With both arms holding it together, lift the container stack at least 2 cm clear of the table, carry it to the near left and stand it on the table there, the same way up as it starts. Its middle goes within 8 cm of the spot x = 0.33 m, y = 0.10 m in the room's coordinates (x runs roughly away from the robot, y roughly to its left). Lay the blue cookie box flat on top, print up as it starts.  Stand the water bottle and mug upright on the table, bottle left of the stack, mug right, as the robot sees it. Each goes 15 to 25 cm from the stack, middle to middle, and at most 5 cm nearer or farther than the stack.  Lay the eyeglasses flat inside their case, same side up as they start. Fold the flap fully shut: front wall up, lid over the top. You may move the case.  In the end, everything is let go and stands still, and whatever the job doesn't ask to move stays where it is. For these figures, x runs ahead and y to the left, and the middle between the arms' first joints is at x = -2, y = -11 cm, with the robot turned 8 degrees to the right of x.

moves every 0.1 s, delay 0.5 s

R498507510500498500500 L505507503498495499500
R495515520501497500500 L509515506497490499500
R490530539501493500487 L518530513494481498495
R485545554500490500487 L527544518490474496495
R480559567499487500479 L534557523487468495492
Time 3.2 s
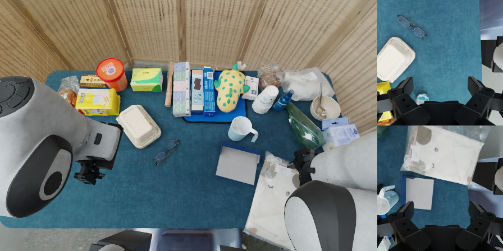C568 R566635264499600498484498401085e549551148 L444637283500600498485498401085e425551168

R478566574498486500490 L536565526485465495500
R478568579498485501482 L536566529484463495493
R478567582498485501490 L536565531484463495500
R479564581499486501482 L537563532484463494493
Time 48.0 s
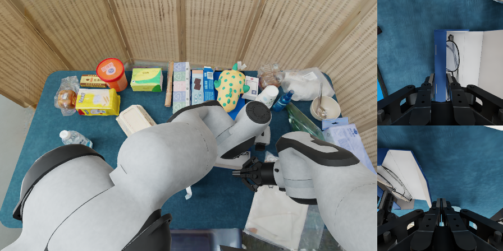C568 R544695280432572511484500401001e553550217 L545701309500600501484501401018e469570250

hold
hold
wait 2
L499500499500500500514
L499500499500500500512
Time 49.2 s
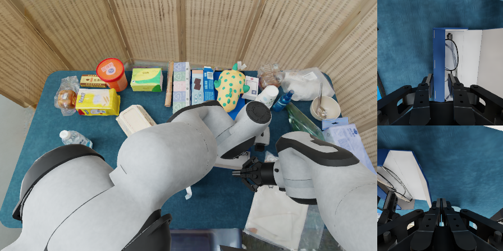C568 R544695280432572511484500401001e553550217 L543702308498600499484499401030e469570250

L504497503
L503498503
L502498502
L502485503
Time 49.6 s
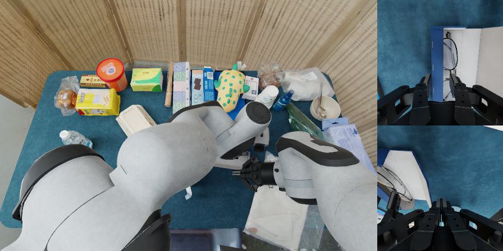C568 R544695280432572511484500401001e553550217 L543702308498600499484499401030e469570250

L502471504
L501445506
L499423506
L474425505
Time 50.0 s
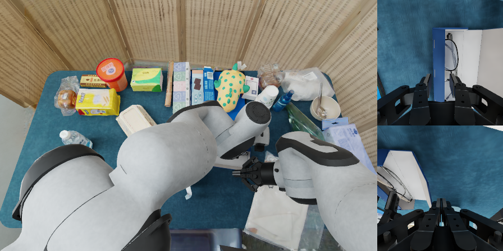C568 R544695280432572511484500401001e553550217 L544701308499600500485500401030e468569249

L449436504
R499498508 L422464500
R500496516 L403488496497501500500
R501495522 L394503492497501500500
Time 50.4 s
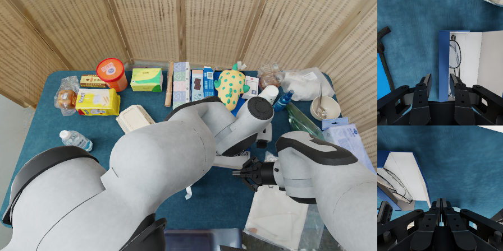C568 R544695281432572510484499401001e553551218 L544691311500600502485502401030e465566247

R501495526 L394507490
R502495526 L397505490
R502494526 L400502491
R503496527 L402500492
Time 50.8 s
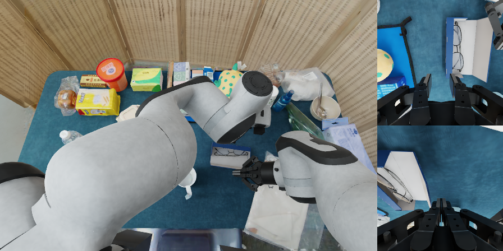C568 R544695282432572511484499401001e553551218 L529674316499600502485502401030e456557240

R503497528 L403499493500500497500
R503500528 L405502494500493495500
R504504529 L406505495501487494500
R505508528 L412510496502477491500
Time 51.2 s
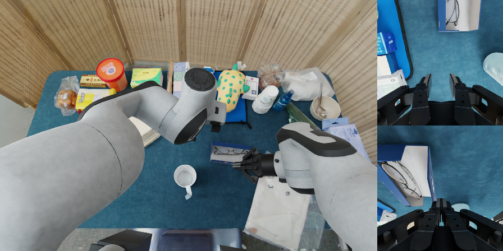C568 R545692290431572511484500401001e552552221 L493677318498600500484500401030e444550232

R505513527 L418514497503470489500
R505516524 L430516497503465488505
R504516524 L439517498503463487505
R504514520 L449516499503463487506
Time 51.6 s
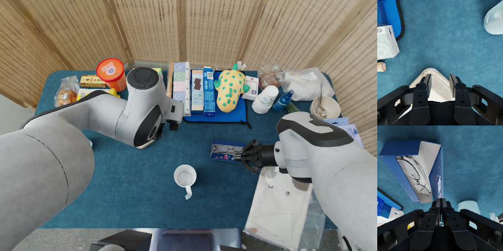C568 R545690297431572511484500401001e551554224 L466677319500600500490500400030e438547228

R502513517 L455517501504464488500
R501512513502502502499 L464516502503470490500
R501512510502502502499 L472517502502475492500
R500508508502502502499 L484514502501485495500
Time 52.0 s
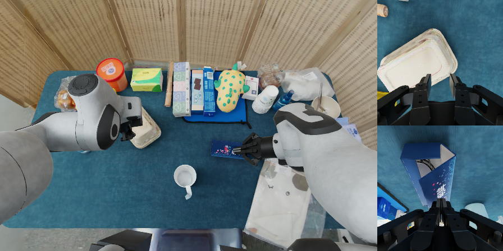C568 R547694304432573508486498401001e549558230 L439682320511599506529502404035e432546226

R500505506503501501499 L493512502500492497500
R500505506503501500499 L499510502500497499500
R500505505503501500499 L501508502
R500505505503501500499 L501508502
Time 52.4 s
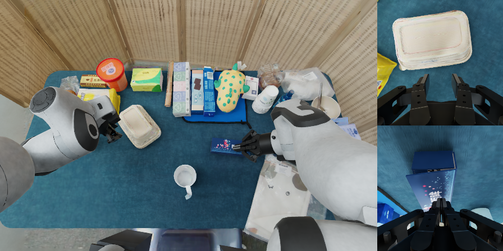C568 R547697306432573508486497401001e548561234 L428684320518597514556501417036e430547227

R500504505503501500499 L501508502
R500504505503501500499 L501507502
R500504505503501500499 L502506502
R500504505503501500499 L502503503
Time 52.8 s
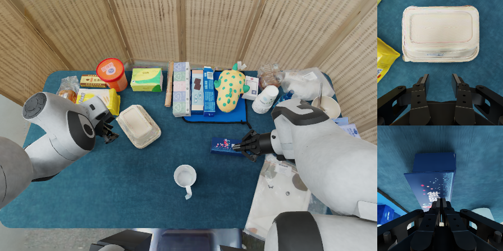C568 R547697306431572508486497401001e548562235 L426685320519597515561501421036e429547228

R500504505503501500499 L502500503
R500504505503501500499 L501498503
R500504505503501500499 L500498503
R500504505503501500499 L499498502
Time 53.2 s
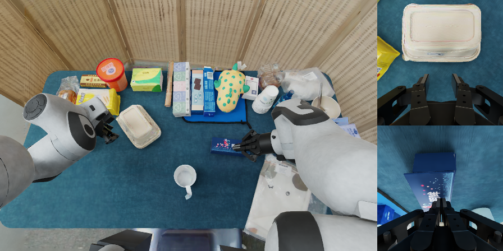C568 R547697306431572508485497401001e548562235 L426687320519597515562500422036e429547229

R500504505503501500499
R500504505503501500499
R500504505503501500499
R500504505503501500499
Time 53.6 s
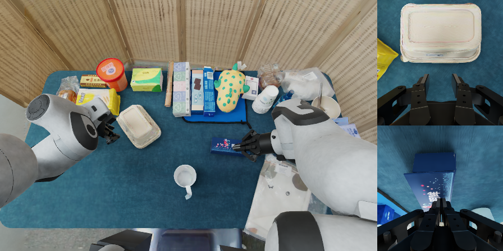C568 R547697306431572508485497401001e548562235 L427687321519597515562500421036e429548230

R500504505503501500499
R500504505503501500499
R500491505503501500499
R500478505503501500499
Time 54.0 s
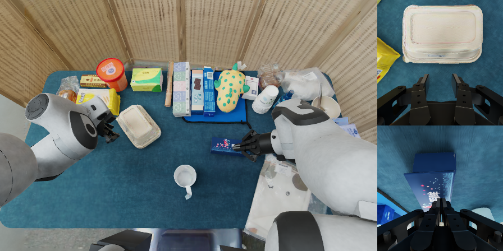C568 R547697306431572508485497401001e548562235 L426687321519597516562501421036e429548230

R494455508504499499499
R488432511504498498499
R462436520504491493514
R439447528506485490506
R421468534506481487511
R412486537506478484500
R413497539506477483511
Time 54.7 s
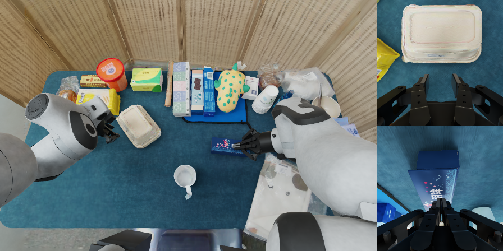C568 R546691309432573507488498401002e547560232 L427687321519597515562500421036e429548230

R419502544506477482506
R424505548506477482511e463531527
R426505552506478482506e463538531
R425503555506478483511
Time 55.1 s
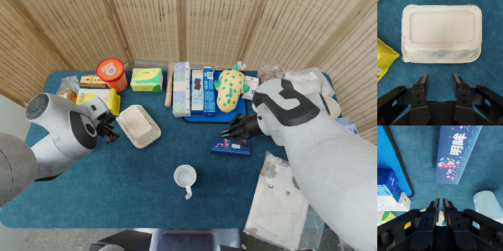C568 R523680319440580498508503400013e541558228 L427687321519597515562500421036e429548230

R424501556507478484506
R423501555506478484511
R422501554506478484506
R437515545506483487507 L500511500
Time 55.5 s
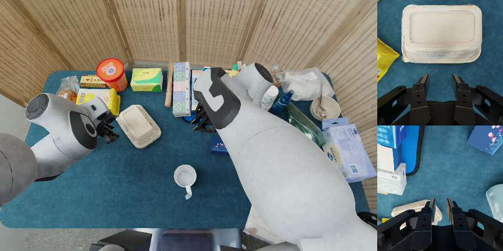C568 R500681327454588488531504405024e531564233 L427687321519597515562500421036e429548230

R452530536505488490500 L500523501
R472541525505493493500 L501536502
R487544517504497496500 L502546505
R494532512503499498500 L504545507
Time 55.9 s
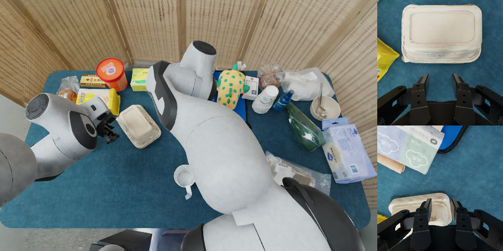C568 R477684340471594483553501415036e521579242 L427687321519597515562500421036e429548230

R494518511504500499500 L504539509
R492505511504501501500 L503531509
R491499512505501501500 L501523510
R492493512505501502500 L499514508
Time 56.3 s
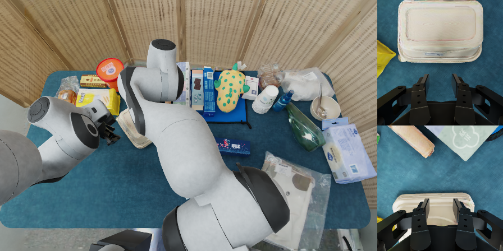C568 R464698345480596481562497421038e514597248 L427693320520597515562499421036e430550235

R493493511505501502500e504498502 L498507506
R493492511504501501500 L497503505
R494491511504501501500 L497500504
R494491511504501502500 L497500503
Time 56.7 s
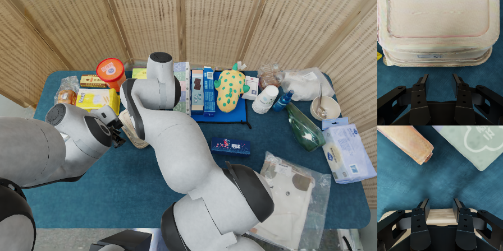C568 R464707344483597481562496422038e512604250 L429704321519597513561499421036e431554244

R494491511504501502500 L498500503
R494491511504501501500 L498500502
R494491511505501501500
R494491511505501501500
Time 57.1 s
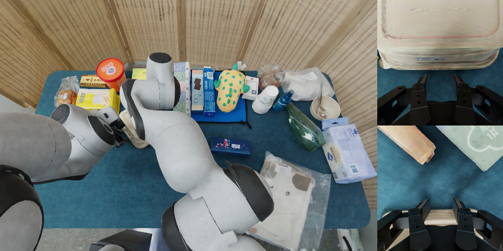C568 R464708344483597481563496422038e512604250 L429705322520597513561499421036e431556247

R494491511505501501500
R494491511505501501500
R494491511505501501500
R494491511505501501500
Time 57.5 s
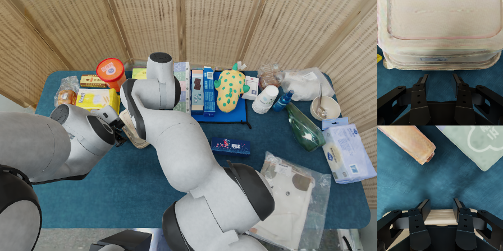C568 R464708344482597481563496422038e513604251 L429705323519597515562500421036e430556247

R494491511505501501500
R494491511505501501500
R493488510504501502500 L502500501501500499500
R492486509504501502500 L503500502501500498500
R489487506504501502500 L506500504502501497500
R486488504504501502500 L507501506502500496500
R482489501503502502500 L509501509502500496500
R479490498503502502500 L511501512502500497500
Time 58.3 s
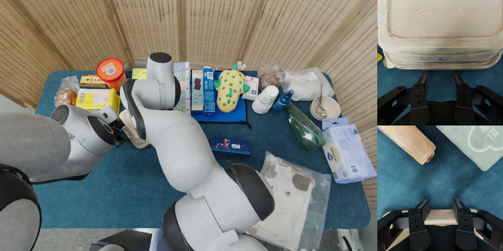C568 R464708344482597481563496422038e513604251 L429705323519597515562500421036e430556247

R476491495503502502500 L514501514
R473492492503501502500 L518501515
R473492492503501503500 L518500515
R473492492503501503500 L518500515
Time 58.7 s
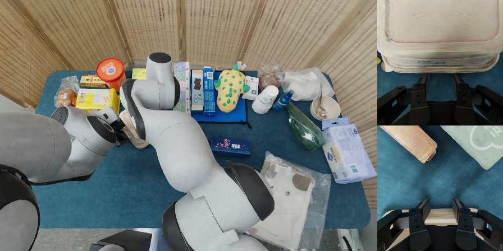C568 R463708344482597481563496422038e513604251 L430705323522596517562500422036e429556247

R473480490503501503500 L518489514
R473469489503501503500 L518478512
R473454484502502503500 L518463508501502498500
R475440477501503503500 L519449502500503498500
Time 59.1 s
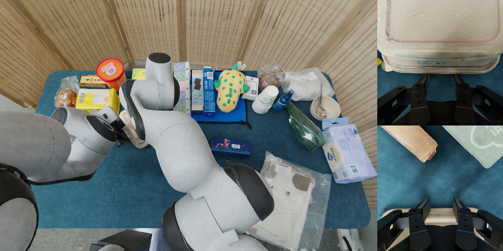C568 R463708344483597481562496422038e512604250 L430706323522596518562500422036e429556247

R478439453500511503500 L518448484500511497500
R479444430500518503500 L516453466500517497500
R480457408500524503500 L515466449499524497500
R480467394500527504500 L514478438498528497500
R479473387500530505500e512410427 L515486433497531497500
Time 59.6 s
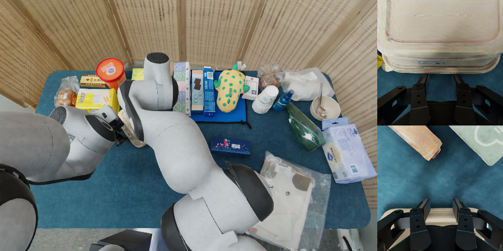C568 R462703345482597484561498421038e512598247 L428701325521596518561502421036e429554243

R480474388500531506500e519420430 L517490432497532497500
R479473391501531507500 L519491433496532497500
R478471394501531508500 L520491433496532496500
R476472400502530508500 L521494435496531496500
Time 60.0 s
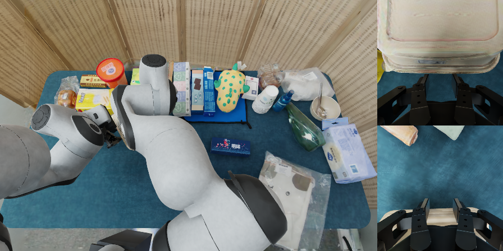C568 R461698332483598488547497412038e511585239 L425695317523596517548504412036e428550235

R475474405502529508500 L521497436496529496500
R475485427502522508500 L522509448496522496500
R476496448502515508500 L523520461496515496500
R477500471502508507500 L524526475495509496500
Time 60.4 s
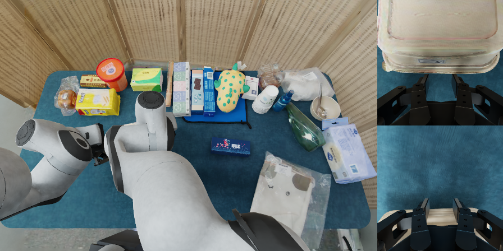C568 R460700302482598494517497401038e511568223 L422696299526596508517504402036e427546226

R477502487503504507500 L523530486496505497500
R476500496503502506500 L522529492496503497500
R476499501504500506500 L522527496495502497500
R477494503503500506500 L523519497495502497500
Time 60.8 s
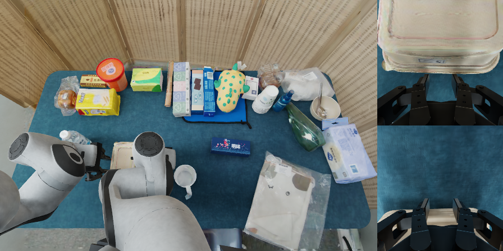C568 R459704282480598498496497400038e511562214 L421699287528596502496503400036e427546224

R477493502503500505500 L524512497495502496500
R477493502503500504500 L525507496496501496500
R477493502503500504500 L525505495496501496500
R477493502503500504500 L524504495496501496500
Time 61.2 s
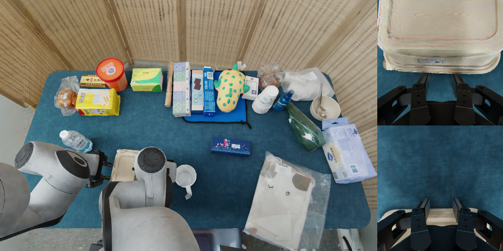C568 R459708279478598499493497400038e510563214 L420706285527596502494504400036e426548229

R477493502503500504500 L524504495496501496500
R477493502503500504500 L524504495496501496500
R477493502503500504500 L524504495496501496500
R486492501503500501500 L516503496496501496500
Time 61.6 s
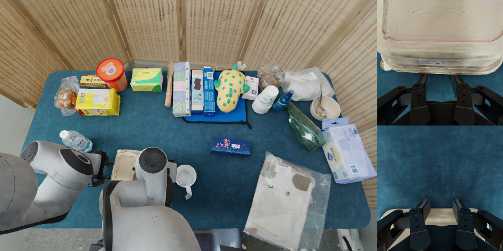C568 R459708279478598499493497400038e511563214 L420707286527596501494503400036e426549233

R495491500503499497500 L508501497496501496500
R504490498502499494500 L500500498496501496500
R513490497502500491500 L492498500496501496500
R515476498502500492500 L486489500496502497500
R517462500502501494500 L482479500497502498500
R514435502501501497500 L485455499497500499500
R509410501 L491431497
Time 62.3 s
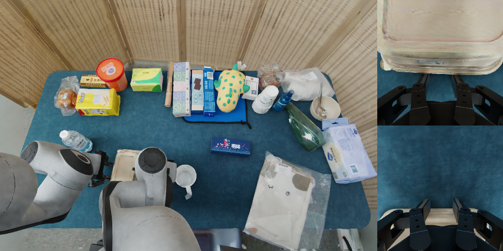C568 R459707279481598499494498400038e510562213 L420707286528596501494503400036e426549233

R514401514503494499500 L496407496
R520402526505487498500 L499392494
R530431543508478495492 L497388492
R537460557510472492492 L493390490500498502500
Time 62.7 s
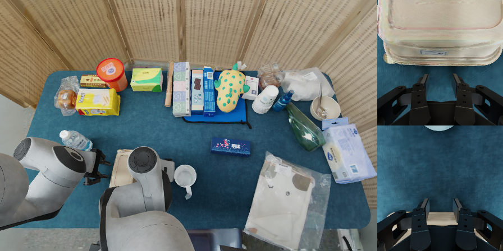C568 R462704281490600501494500400038e512560209 L416705287529596498492501400036e425547228

R540485566511466489488 L474420508498493510522
R541499572512463486495 L457450527497488517522
R540505578513463485491 L445482544495484522538
R537506583515462485500e485519532 L440504553493483523526
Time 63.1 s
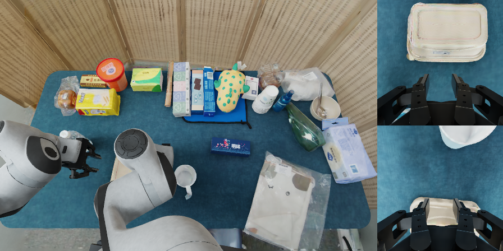C568 R467679289495600505505505400037e521553206 L415679290531595498492501400036e427544209

R536505585516462485492e487521534 L446516550492485520525
R534504584515462486500 L453520544492487517513
R533501583515462486491 L467516527493491511509
R532499583515462486495 L478509513495494508500
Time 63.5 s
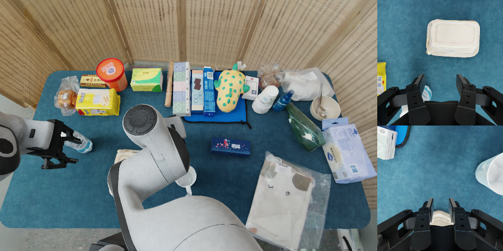C568 R479676308503599514539512409024e523554209 L406656298521598505501505400060e430543196

R531498584515462486491 L486502502496496505500
R531498584515462487500 L489498496497497505500
R531497582515462487491 L491496493498497505500
R530496581515463487495 L491497493497497505500
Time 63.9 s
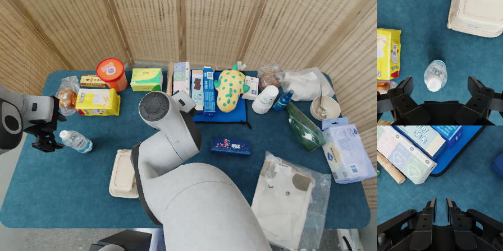C568 R494679334511594532575514436013e520561221 L394661313505600503513502401085e427543209

R524494569513469490494 L493497493498498504500
R518491559512474492500 L496497494498499502500
R507488540509483495500 L499497495
R498485525507490498500 L500497496
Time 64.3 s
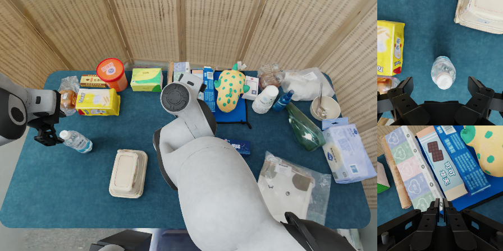C568 R505682357509588547595507470004e522569233 L392661314503600502514501401085e426544214

R492483514505494499499 L501497497
R490481508504495500499 L501497498
R492481507504496500499 L501498499
R496481506504497500499
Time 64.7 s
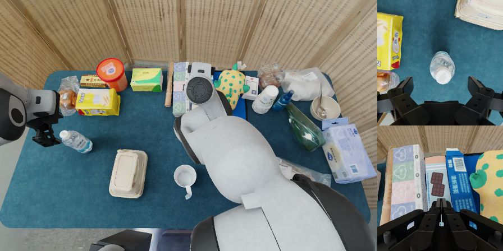C568 R513684370505584555600500491001e527575242 L391661313500600500516500401085e426544214

R498484505503498500499
R500488502
R502491499
R503494498
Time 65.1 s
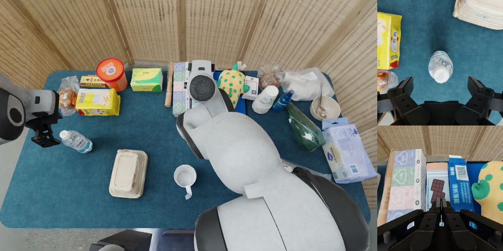C568 R511684373503582557600499495001e528577244 L391660313500600500516499401085e426544213

R503496497
R503499496
R502501495
R502502495
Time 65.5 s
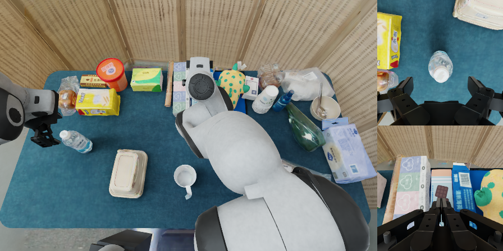C568 R510681375502581559600500497001e528577244 L391660313500600500516500401085e426544213

R501502495
R501501496
R500500498
hold
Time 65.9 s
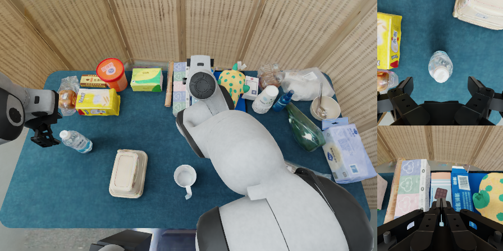C568 R511680375502581559600500497001e529576244 L391660313500600500516500401085e426544213

hold
hold
hold
hold
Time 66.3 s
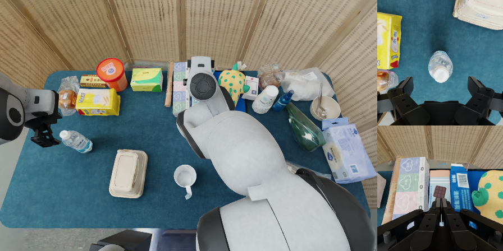C568 R512680374502581558600499496001e529576244 L391660313500600499516499401085e426544213

R499501511 L500513501
R499503523 L499525501
R499505546 L499538502
R499508568 L498549503
R499513589 L498552504
R499519598 L498552505
R497522581502501503499 L498537506
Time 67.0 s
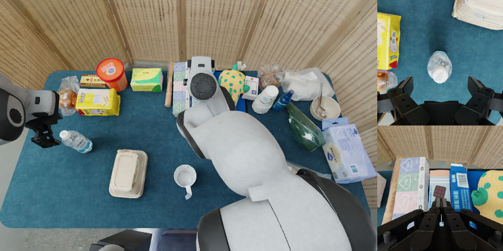C568 R512680374503581558600499497001e529577245 L391662312500600499516499401085e426544214

R495532571502501504499 L497527507
R493540562502501504499 L498519507
R492544546502501504499 L498512507
R492546534502501504499 L498508507
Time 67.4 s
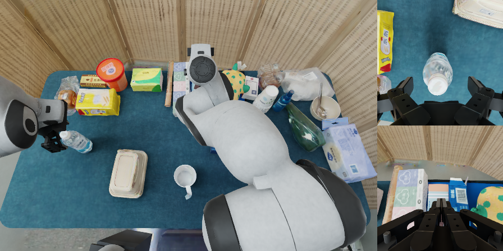C568 R513678390504582557600496497001e532585251 L391674311500600499516499401085e424545219

R494546522502500504499 L498506506
R495543514502500504499 L498505506
R496529510502500505499 L498505506502500500460
R497517509501501505499 L498505506502500500460
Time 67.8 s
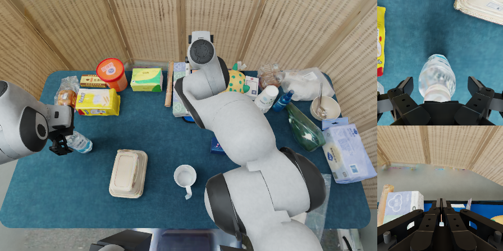C568 R514687406505582557600496496001e535608260 L391681311500600498516498401085e423546225

R497507508501501505499 L499505505501500500460
R497503507501501505499 L500504503500500499460
R497504505501501504499 L500504502500500499460
R498507504500501504499 L500504502500500499460
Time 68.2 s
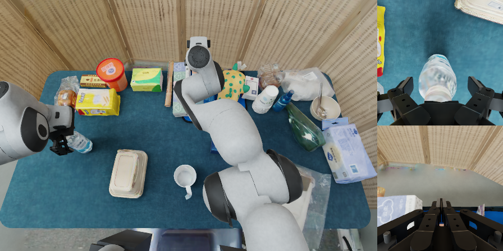C568 R513697409505582557600496497001e535620262 L391681312500600499516499401083e422546225

R498507504501500503499 L500504502500500499460
R497501506502500503499 L500504502
R497494507503499502499 L500504502
R496488507503499501499 L500504502
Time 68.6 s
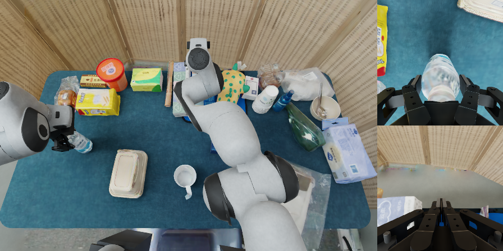C568 R513698409505582557600497496001e536625263 L391681312500600500516500401058e422547226

R496487505 L500504502
R497491492 L500492501
R498497479 L500480501
R499501464 L500475486
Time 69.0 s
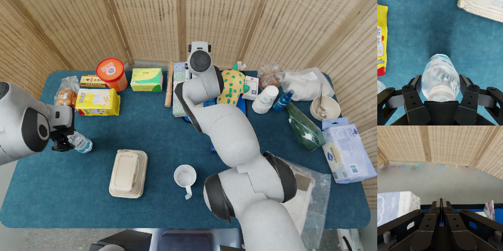C568 R513702409503582557600499495001e536628263 L390681312500600500516500401058e422547226

R501501451497501499499 L500469471
R504498443496502498499 L501469453
R508495438495503498499 L503471439
R511494434495504498499 L505478433
